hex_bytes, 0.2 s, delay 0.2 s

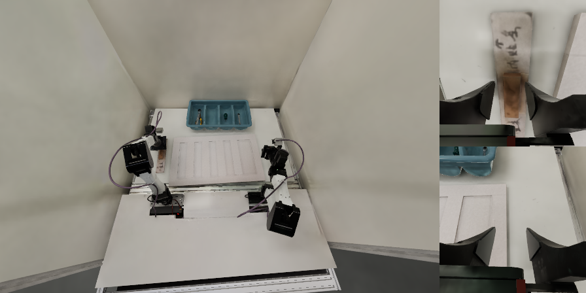R 332 831 478, -1 32 95, 100 1 1, 56. L -430 941 540, -10 90 43, 99 6 10, 56. Camera 968, 1 86 51, 100 -1 0

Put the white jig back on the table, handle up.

80080080080080080053A8177F47E380681A7F7580
